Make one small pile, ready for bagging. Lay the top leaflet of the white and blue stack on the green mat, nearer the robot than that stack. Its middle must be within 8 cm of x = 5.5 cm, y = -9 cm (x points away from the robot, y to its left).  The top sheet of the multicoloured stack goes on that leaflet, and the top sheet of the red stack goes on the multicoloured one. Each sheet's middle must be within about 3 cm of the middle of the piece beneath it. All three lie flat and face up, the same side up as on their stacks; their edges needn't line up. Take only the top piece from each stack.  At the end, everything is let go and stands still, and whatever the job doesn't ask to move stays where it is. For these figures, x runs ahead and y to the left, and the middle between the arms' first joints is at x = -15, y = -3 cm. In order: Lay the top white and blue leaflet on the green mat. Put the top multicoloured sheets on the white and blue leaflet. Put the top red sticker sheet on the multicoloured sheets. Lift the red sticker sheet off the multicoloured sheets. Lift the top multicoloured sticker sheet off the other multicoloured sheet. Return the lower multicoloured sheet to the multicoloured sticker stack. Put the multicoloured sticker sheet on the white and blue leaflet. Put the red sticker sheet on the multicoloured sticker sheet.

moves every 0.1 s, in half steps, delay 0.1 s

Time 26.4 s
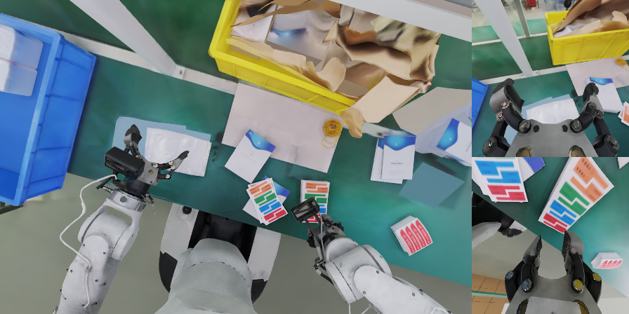C596 R561677181499600500585501553041e617582137 L456644249541529586590501457121e400619121

R575500488
R575500488
R575500488
R575500488500502498505
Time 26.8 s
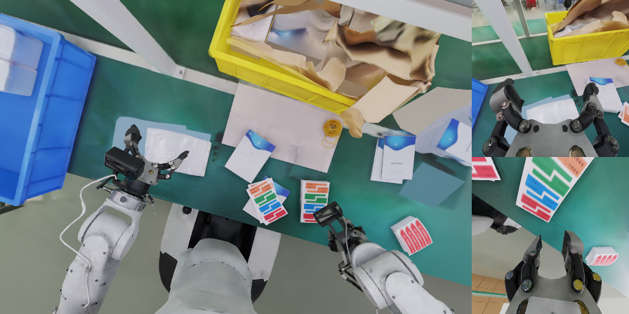C596 R575677178499600500584501554041e617580121 L456644249541529586590501457121e400619121

R576500490501500498505
R574498490
R573498488
R576500490
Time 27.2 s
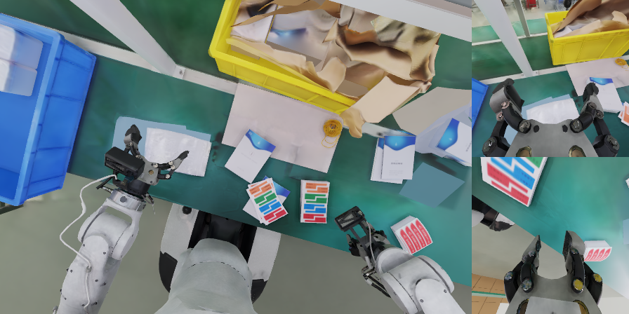C596 R590677175499600500584501555045e615579110 L456644249541529586590501457121e400619121

R576500490
R575498488500500500505
R575498488500500500505
R576500490e495486489
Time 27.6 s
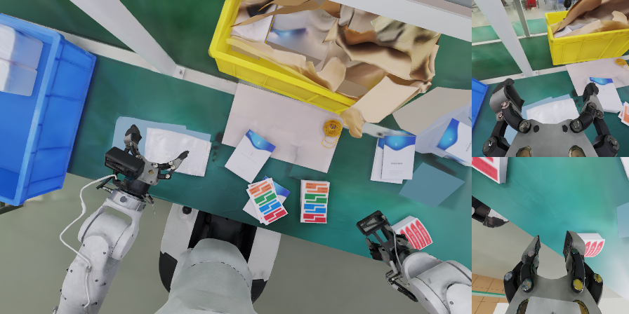C596 R604677173498600500583501556048e613578104 L456644249541529586590501457121e400619121

R576500490e499484494
R574504482
R574504482500500498500
R575504486
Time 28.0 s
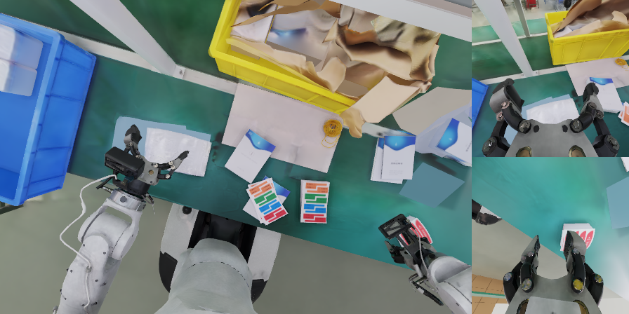C596 R619677171499600501583501556050e612576102 L456644249541529586590501457121e400619121

R571506487
R561504489
R546502493
R536502497
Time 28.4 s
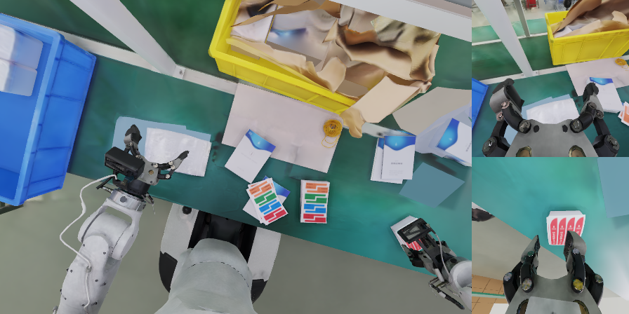C596 R632678168499600501583501556050e612576102 L456644249541529586590501457121e400619121

R531504499
R526504498
R520502497
R516502498
